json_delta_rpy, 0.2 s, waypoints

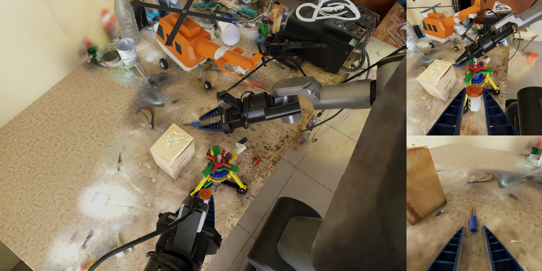R 408 -150 14, 74 51 -44, 57 -82 0, 31. L 234 101 200, 24 -90 -37, -97 -26 0, 26. Camera 156 215 733, 27 -40 -88, -82 -57 0

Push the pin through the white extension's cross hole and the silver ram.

{"right": {"position": {"x": 8.5, "y": 6.3, "z": -4.3}, "rotation": {"roll": 0.1, "pitch": -0.2, "yaw": 0.0}, "grip": 0.30}, "left": {"position": {"x": -0.1, "y": 0.0, "z": -0.1}, "rotation": {"roll": 0.0, "pitch": 0.1, "yaw": 0.0}, "grip": 0.00}}
